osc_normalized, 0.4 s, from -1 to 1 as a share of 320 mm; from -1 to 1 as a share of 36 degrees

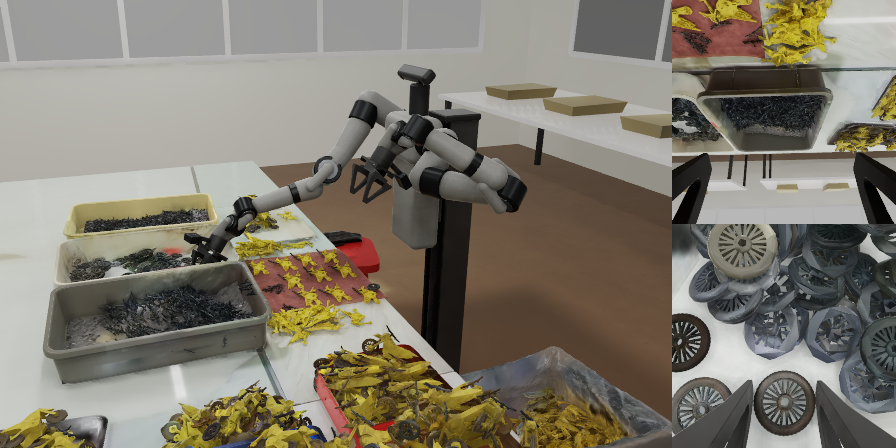R 671 -106 13, 61 22 -76, 41 -91 7, 40. L 274 252 337, 56 2 -83, 0 100 2, 89. Camera 854 1709 825, -31 -89 -34, -94 33 0

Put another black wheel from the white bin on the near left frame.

[-0.002, 0.005, -0.001, 0.005, 0.009, 0.002, 0.31, 0.000, 0.000, 0.000, 0.000, 0.000, 0.000, -0.99]
